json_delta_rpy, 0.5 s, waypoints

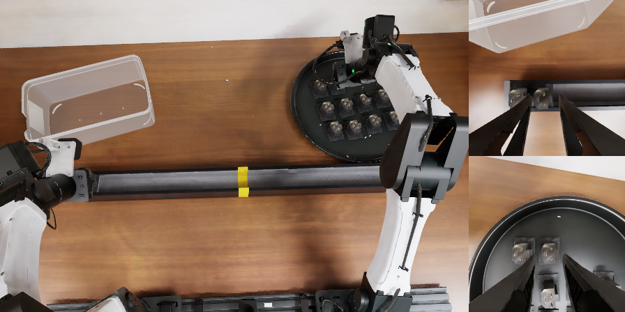R 575 -287 59, 45 8 -89, 17 -99 0, 42. L 294 368 103, 47 -1 -88, 0 -100 1, 39. Camera 66 24 792, 36 -1 -93, -4 -100 -1

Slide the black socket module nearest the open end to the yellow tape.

{"right": {"position": {"x": -103.4, "y": 32.6, "z": 63.0}, "rotation": {"roll": 0.1, "pitch": 1.0, "yaw": -9.3}, "grip": 0.46}, "left": {"position": {"x": 0.9, "y": 2.2, "z": -23.5}, "rotation": {"roll": 0.1, "pitch": -0.3, "yaw": 0.0}}}
